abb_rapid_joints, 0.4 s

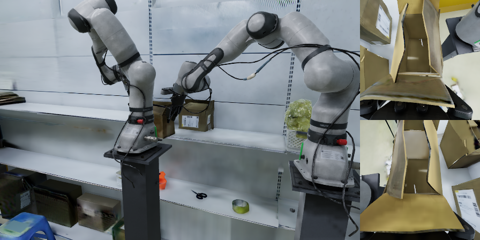R joints 53 44 19 -95 -17 157 -2, 254 345 99, 5 36 -93, 98 -17 -2, 53. L joints -47 -34 94 -152 27 131 119, 290 563 103, -6 -37 -93, -99 17 0, 53. Camera -943 -194 405, 90 36 -23, 37 -93 0
T_ROB_R: MoveAbsJ [52.9,44.1,19.0,-94.9,-16.9,157.0,-1.8], vmax, fine, tool0;
T_ROB_R: g_MoveTo 53.3;
T_ROB_L: MoveAbsJ [-46.6,-33.6,93.8,-151.6,27.5,131.3,119.3], vmax, fine, tool0;
T_ROB_L: g_MoveTo 53.3;

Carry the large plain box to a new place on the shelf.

T_ROB_R: MoveAbsJ [51.4,44.0,20.6,-92.4,-16.2,154.3,-4.4], vmax, fine, tool0;
T_ROB_R: g_MoveTo 53.0;
T_ROB_L: MoveAbsJ [-39.9,-34.4,85.2,-154.7,26.4,130.4,116.1], vmax, fine, tool0;
T_ROB_L: g_MoveTo 53.0;
